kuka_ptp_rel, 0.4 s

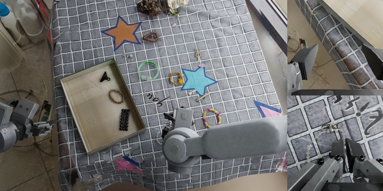R joints 24 65 -98 117 140 19 62, 361 -59 17, 36 0 -93, 0 -100 0, 6. L joints -21 20 84 -135 -81 31 -16, 313 353 121, 52 -12 -85, -23 -97 0, 69. Camera 115 10 972, 35 6 -93, 16 -99 0

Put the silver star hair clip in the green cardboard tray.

R: PTP_REL {A1 3.59, A2 -3.16, A3 3.13, A4 -0.32, A5 5.57, A6 -2.28, A7 1.15}
R: GRIP(29.7)
L: GRIP(69.2)
